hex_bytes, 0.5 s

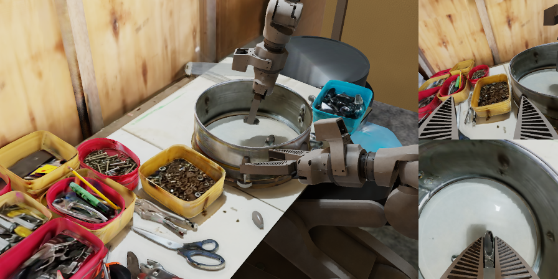R 128 791 1127, -17 98 4, 24 0 97, 18. L 116 687 807, -80 36 48, 58 30 76, 119. Camera 881, 0 61 79, 100 0 0

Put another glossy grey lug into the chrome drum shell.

7CE7D79867FC7FD7F8E4C80080080080080080002C
